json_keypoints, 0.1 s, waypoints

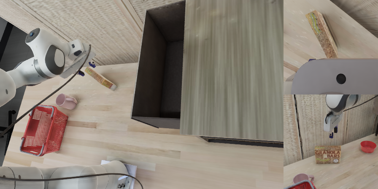R 484 134 215, 0 0 -100, 57 -82 0, 60. Camera 151 -500 869, 27 42 -87, 13 -91 -40
{"arm": {"points": [484.0, 134.4, 334.8, 460.9, 167.1, 214.7, 506.7, 101.1, 214.8]}}

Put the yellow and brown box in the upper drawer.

{"arm": {"points": [503.8, 191.0, 291.4, 471.5, 212.6, 171.4, 536.6, 170.2, 171.3]}}
